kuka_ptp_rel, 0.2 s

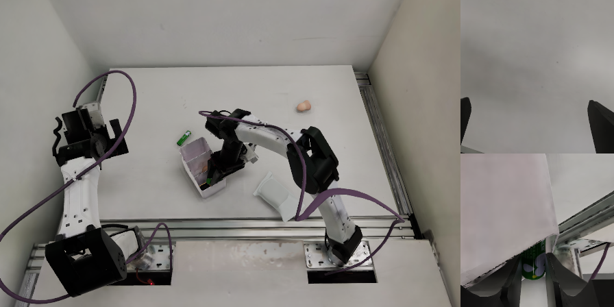R joints 46 127 103 -66 -21 107, 229 81 78, -26 25 -93, -85 -52 10, 18. L joints 19 63 54 -37 0 1, 280 402 188, 65 23 -73, 30 -95 -3, 90. Camera -175 21 939, 50 0 -86, -1 -100 -1

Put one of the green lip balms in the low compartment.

R: PTP_REL {A1 0.00, A2 -0.04, A3 -0.07, A4 0.04, A5 0.02, A6 0.02}
R: GRIP(0.0)
